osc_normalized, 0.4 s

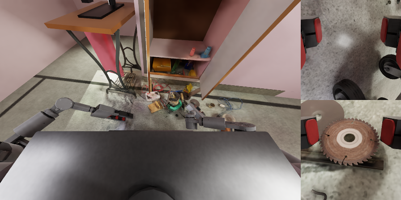R 579 -551 41, 44 -59 -68, -83 -55 -6, 88. L 427 223 158, 6 -69 -73, -6 -73 68, 106. Base. Camera 139 1 931, 54 0 -84, 0 -100 0

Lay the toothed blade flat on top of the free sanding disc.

[0.067, -0.080, 0.079, -0.026, -0.072, 0.095, -0.28, -0.001, 0.002, -0.001, 0.000, 0.000, 0.000, -1.00, 0.000, 0.000, 0.000]
